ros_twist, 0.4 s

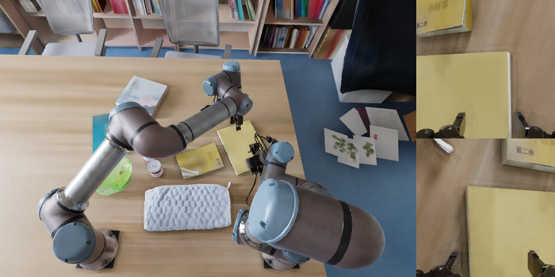R 375 -288 33, 32 12 -94, 88 33 34, 88. L 572 -213 36, -40 -15 -90, 85 31 -43, 66. Camera -88 -49 1037, 50 -2 -86, 0 -100 2

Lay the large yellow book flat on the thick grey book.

right_twist: {linear: {x: 0.006, y: 0.003, z: -0.008}, angular: {x: 0.00, y: 0.00, z: 0.00}}
right_gripper: {position: 0.088}
left_twist: {linear: {x: -0.007, y: -0.002, z: -0.009}, angular: {x: 0.00, y: 0.00, z: 0.00}}
left_gripper: {position: 0.065}
